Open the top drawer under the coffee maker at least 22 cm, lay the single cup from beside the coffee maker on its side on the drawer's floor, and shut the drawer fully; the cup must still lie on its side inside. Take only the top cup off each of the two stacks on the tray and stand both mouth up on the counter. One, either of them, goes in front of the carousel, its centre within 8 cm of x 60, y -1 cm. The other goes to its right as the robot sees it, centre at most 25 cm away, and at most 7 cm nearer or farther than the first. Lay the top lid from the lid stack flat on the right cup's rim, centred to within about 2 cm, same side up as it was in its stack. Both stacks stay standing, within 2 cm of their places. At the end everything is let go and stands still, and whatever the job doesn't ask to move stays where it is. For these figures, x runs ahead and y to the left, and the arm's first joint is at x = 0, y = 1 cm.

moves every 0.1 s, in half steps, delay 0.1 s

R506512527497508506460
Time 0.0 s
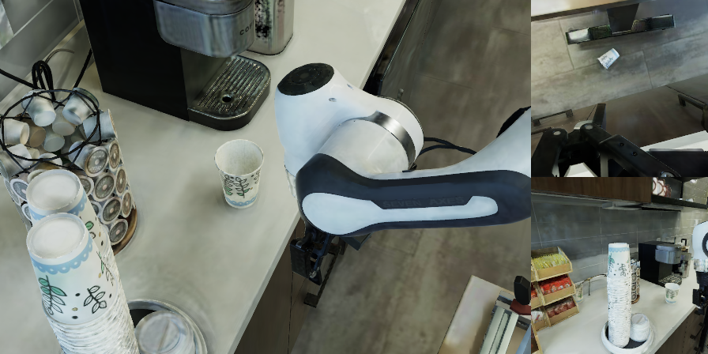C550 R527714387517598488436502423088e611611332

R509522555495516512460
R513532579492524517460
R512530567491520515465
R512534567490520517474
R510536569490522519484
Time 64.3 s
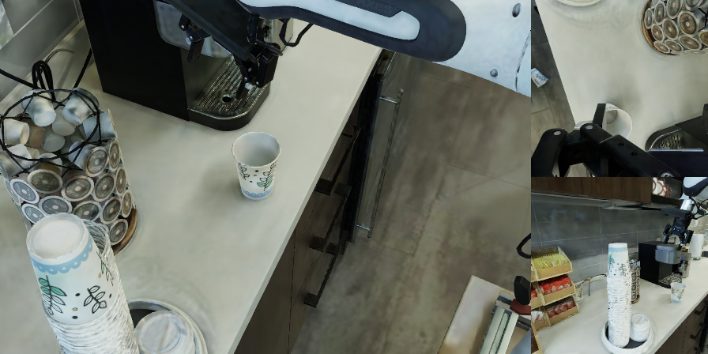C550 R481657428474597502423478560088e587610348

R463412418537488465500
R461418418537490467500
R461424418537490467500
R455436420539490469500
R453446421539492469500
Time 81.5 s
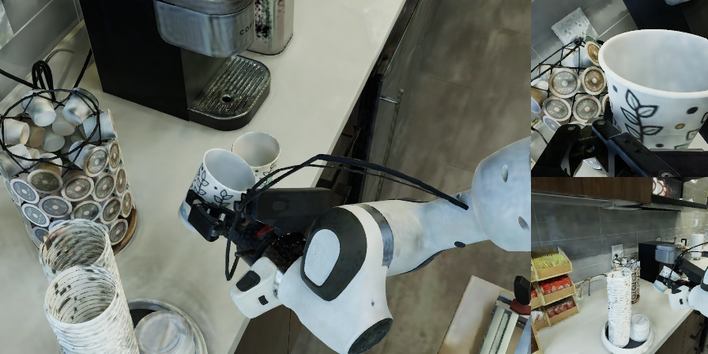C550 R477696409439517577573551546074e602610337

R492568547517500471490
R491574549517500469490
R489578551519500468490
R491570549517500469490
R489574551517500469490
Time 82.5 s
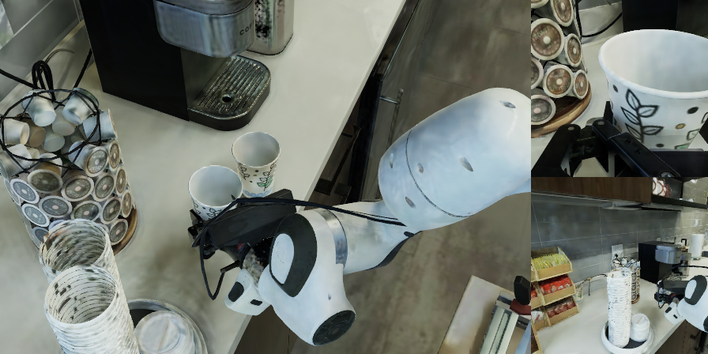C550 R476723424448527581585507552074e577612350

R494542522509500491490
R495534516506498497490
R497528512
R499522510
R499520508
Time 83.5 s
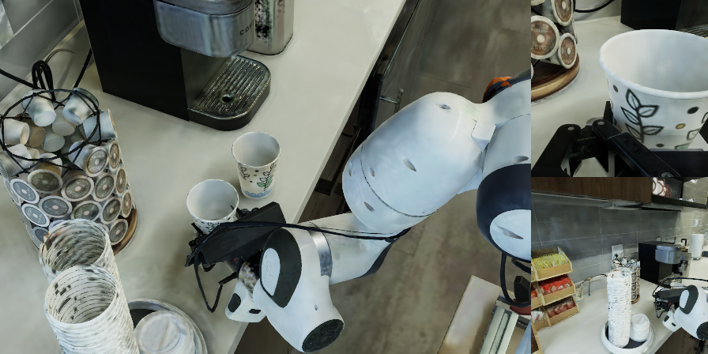C550 R475736427450529582585497553074e567617356

R498502500501500508490
R500502500501500508490
R500502498501500508490
R500502498501500508490
R500502498499500508490
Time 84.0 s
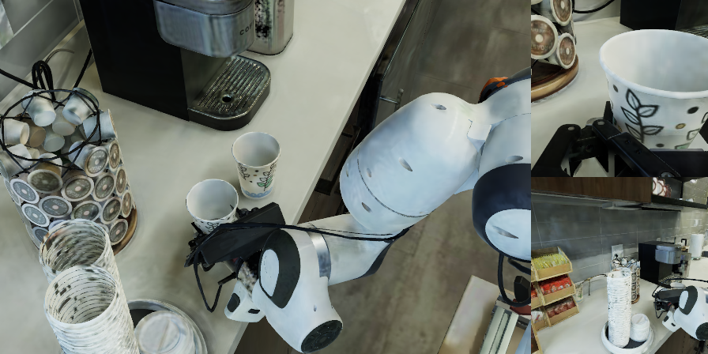C550 R475736428450528582585497553074e566617356

R498502498499500508490
R498502498499500508514
R500502496499500508514
R500502496499500508514
R500500496499500508508
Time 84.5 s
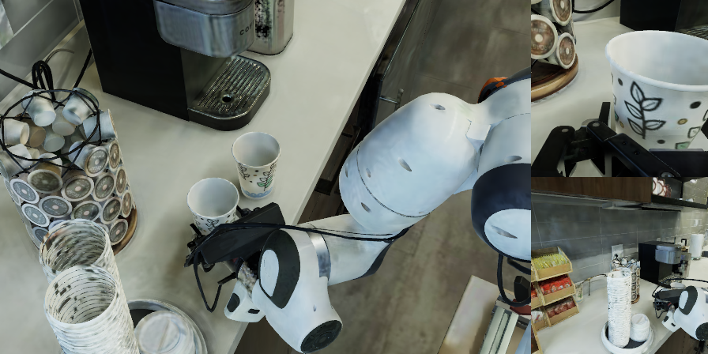C550 R475736428450528582585497553084e566617356

R500498498501500508500
R498498498501500508500
R498498498501500508500
R498498498501500508500
R498496496501500508500
R498496496501500508500
R498496496499498508500
R512490473499498506500
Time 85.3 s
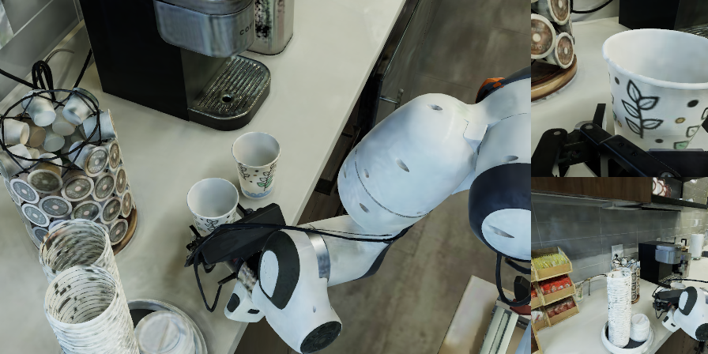C550 R475736428450528582585498552088e566617356

R527484450499498506500
R540476431
R552466418
R556458417494498503500
R555452421488496501500
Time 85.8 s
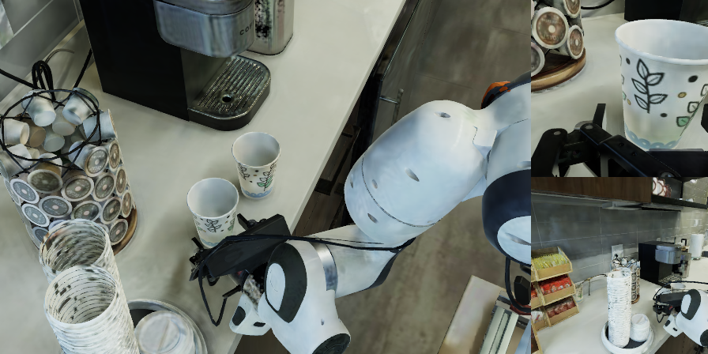C550 R477737421449529581584498554088e569616354

R549452426476490496500
R544454432467484491500
R540452435461480488500
R539454443459480486500
R537456445457478486500
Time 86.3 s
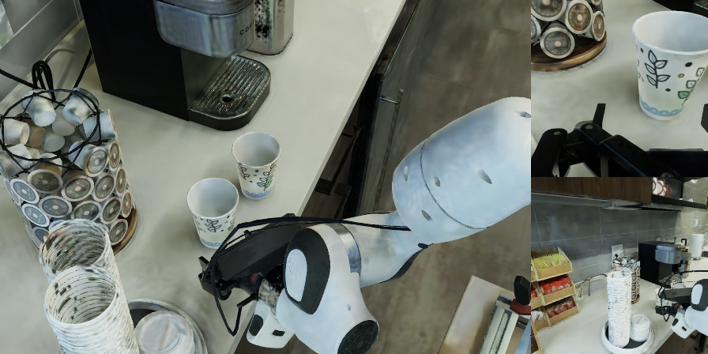C550 R481732408444545569579505561088e583611347

R531460445457476486500
R523462446457474486500
R519464445457474486500
R515468447461474486500
R511470449463474487500
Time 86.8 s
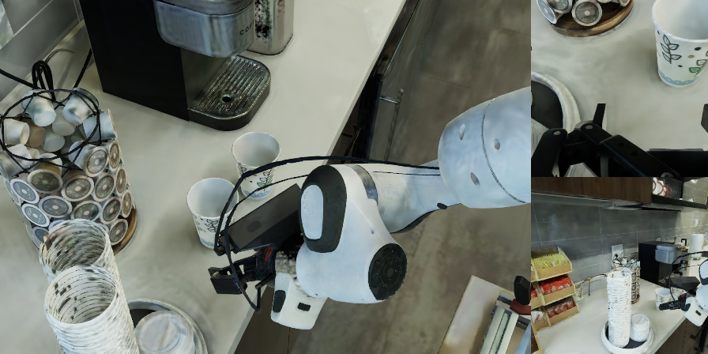C550 R485726398441567545570516569088e594610344

R507474448471472489500
R501476450475470490500
R495482447481466492500
R487486445484464495500
R483490444492460497500
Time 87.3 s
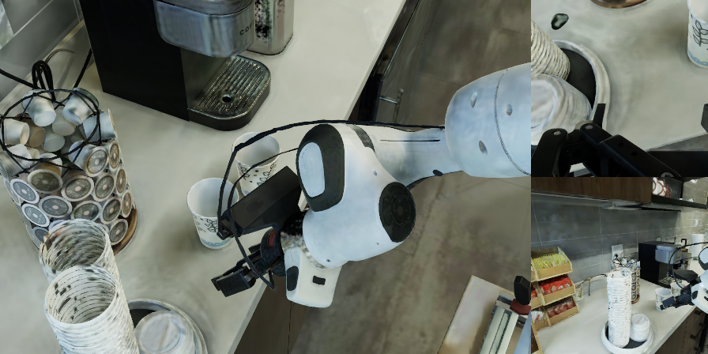C550 R485721390439576524560524576088e595610347

R479492444498458500500
R473490443504458504500
R471488441507456507500
R469484441511454511500
R467480441515454515500
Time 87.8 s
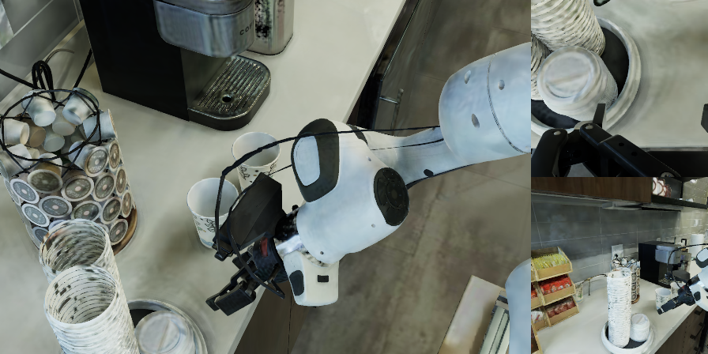C550 R482721382436576509539522589088e596611357

R465478445516454518500
R465480445518454520500
R476484458512468517500
R477484462511470517500
R479484466509472515500
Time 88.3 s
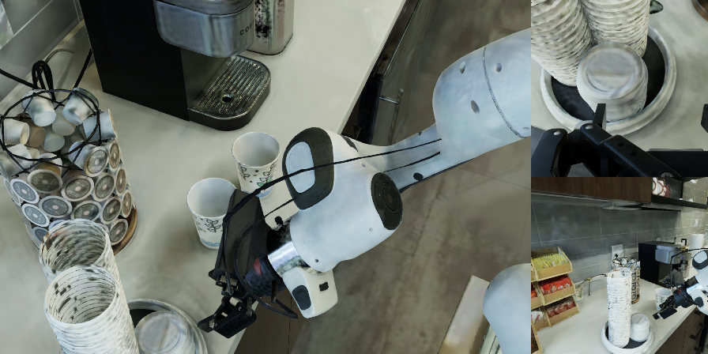C550 R476719373430572499510511599088e599614369

R479486466509472515500
R482488474505480512500
R482488476505482511500
R484490476503482510500
R484490476505482511500
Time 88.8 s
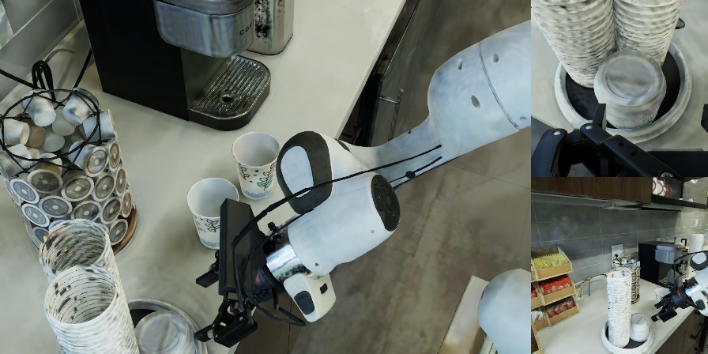C550 R473718369427568493496505600088e601617376

R484492476505482511500
R484492476505482511500
R486492481503484508500
R487492485499490508500
R491494489497494506500
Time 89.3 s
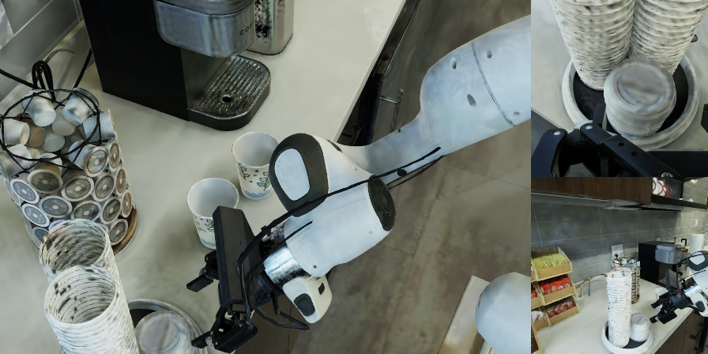C550 R471718366426566489485499599088e600619380

R495496491497496506500
R497496492
R497496492
R497498492
R497498492
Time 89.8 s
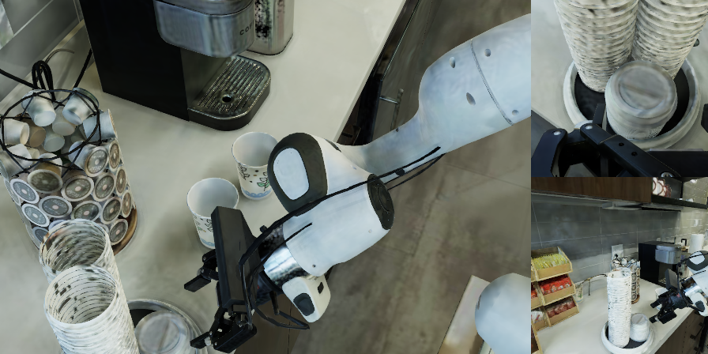C550 R470717366426566488483499599088e600620381

R497498492
R497498492
R497498492
R497498492
R499500494
R502500496
R502502498
R502504498
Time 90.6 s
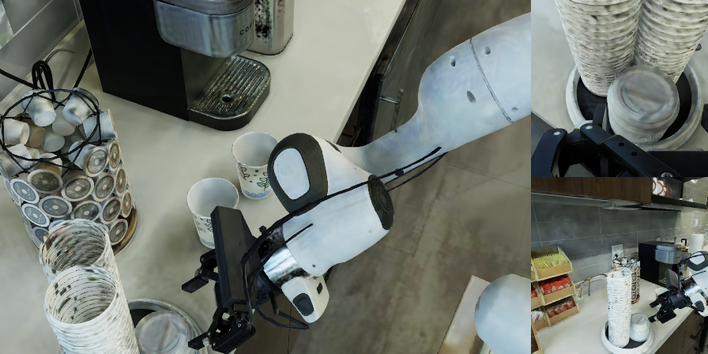C550 R470716365424564487483500598088e601621383

R504504498
R502504496
R502504496
R502504496
R504504498
R486512497
R468520497
R450524495
R442520495
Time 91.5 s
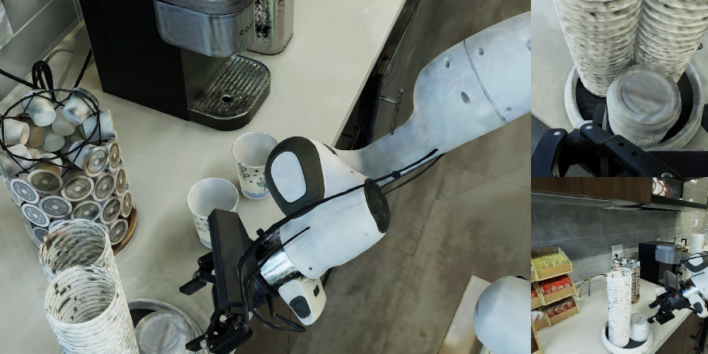C550 R468719365425564487483500599088e599622384

R452510498
R458508500
R463508505
R469506505
R476508504e486518523
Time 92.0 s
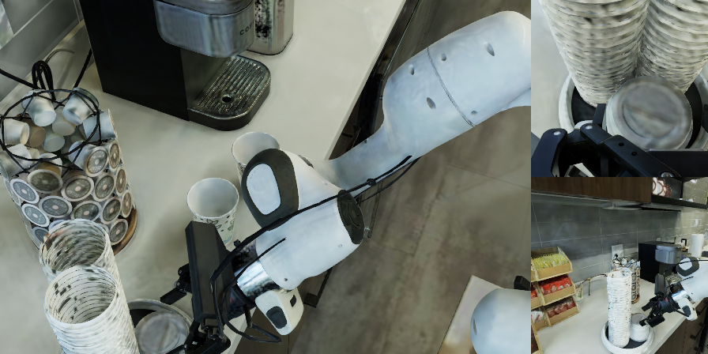C550 R461723364425565487482500598088e590624388

R480508504e492518525
R484508505
R488510505
R490510503
R490510501
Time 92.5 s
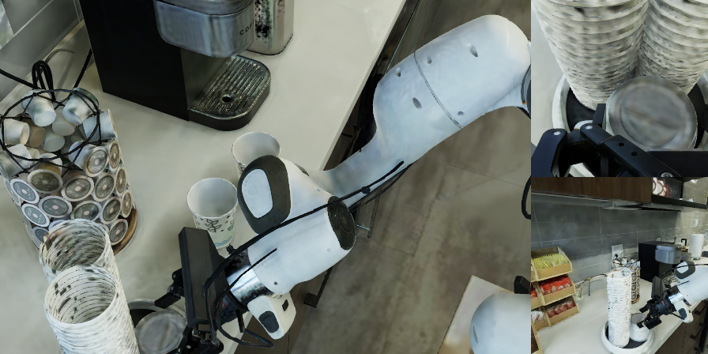C550 R458727364425565487482499598088e588627391

R490504501
R492500501
R494494501
R494492503
R493492505
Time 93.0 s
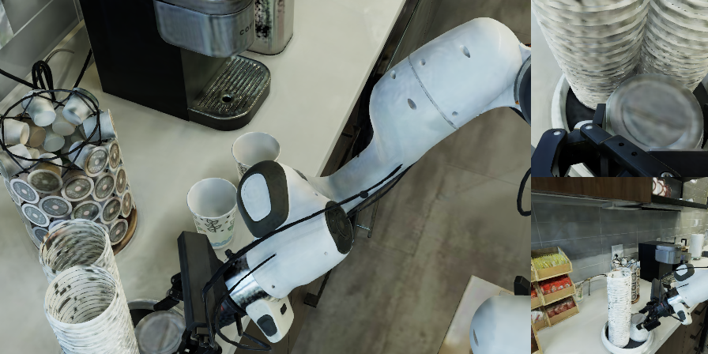C550 R458728363425564486482500598088e587629393

R493492505
R493492505
R493492505
R493492505
R495492506
R496492504
R496494504
R498494502
R498494502
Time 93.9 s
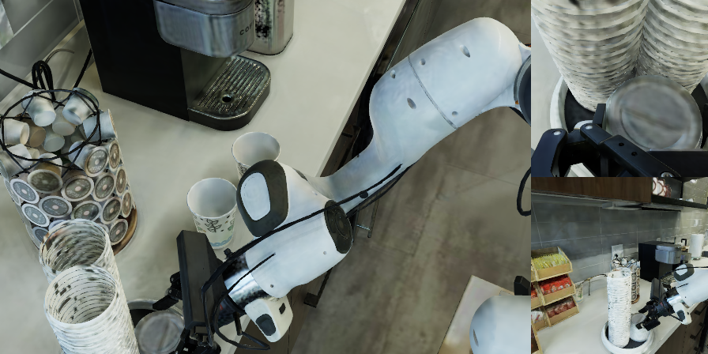C550 R457728364425564487482500598088e587629393

R498494502
R498494502
R498494502
R498496502
hold
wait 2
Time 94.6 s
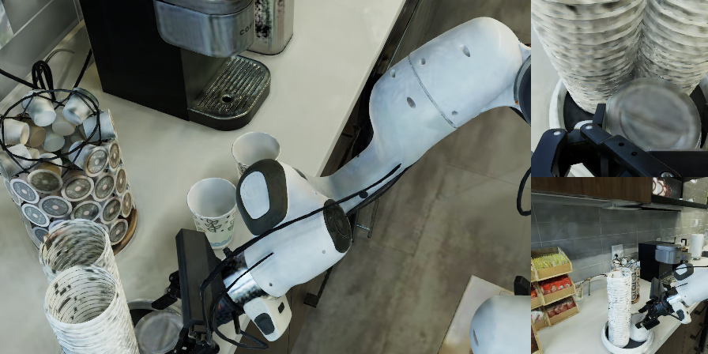C550 R457728364424564487483500598088e587629393

hold
R502498500500500498460
R502498500500500498460
R502498500500500498460
R502500500500500498460
R504500500500500498460
